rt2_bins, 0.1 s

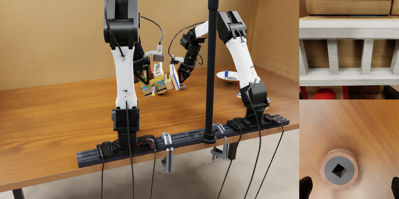R 477 -178 56, 20 20 -96, 78 -62 3, 83. L 216 111 172, -15 -34 -93, -93 38 1, 63. Camera -722 420 517, 87 -30 -40, -33 -95 -1

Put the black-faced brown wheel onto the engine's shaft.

0 128 128 126 128 128 127 32 128 128 128 128 128 128 195
